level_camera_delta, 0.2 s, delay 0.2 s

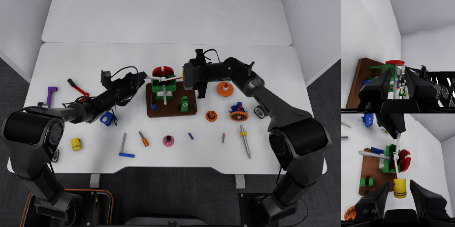R 71 695 442, -53 75 40, -7 -51 86, 53. L -94 701 433, 69 22 69, 29 -96 2, 32. Camera 849, 1 92 39, 100 -2 0

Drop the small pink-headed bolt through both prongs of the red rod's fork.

R508500503501501499501 L499498501500500499501
